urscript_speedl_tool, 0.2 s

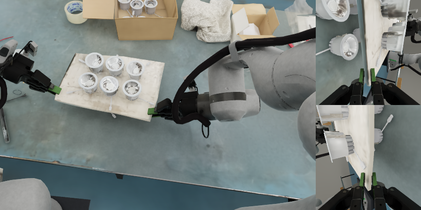R 40 780 365, -88 46 9, 46 89 -4, 12. L -300 771 434, 85 47 -23, 45 -88 -15, 11. Camera 888, 7 89 45, 100 -7 0

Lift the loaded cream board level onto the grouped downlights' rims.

speedl(in_tool([0.033, -0.014, 0.057, 0.00, 0.00, 0.00]), a=5) # right
rq_move(255) # right
speedl(in_tool([0.020, -0.044, -0.057, 0.02, 0.00, 0.01]), a=5) # left
rq_move(254) # left
